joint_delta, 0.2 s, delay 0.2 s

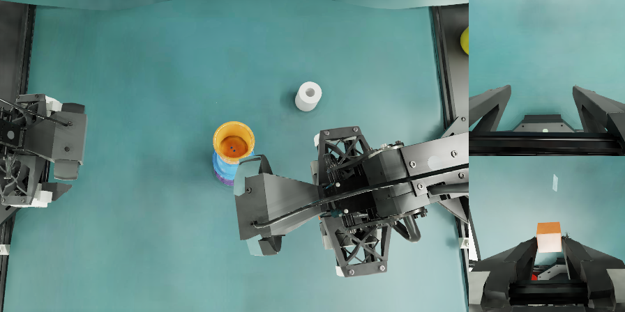R joints 14 1 -6 0 93 8, -88 -118 280, 0 -1 -100, 99 11 0, 24. L joints 0 -37 50 -1 58 3, -7 255 168, -1 -25 -97, -100 3 0, 66. Camera -133 4 790, 21 -1 -98, -1 -100 0

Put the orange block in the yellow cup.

R432575396499526468489 L500500500500500500501
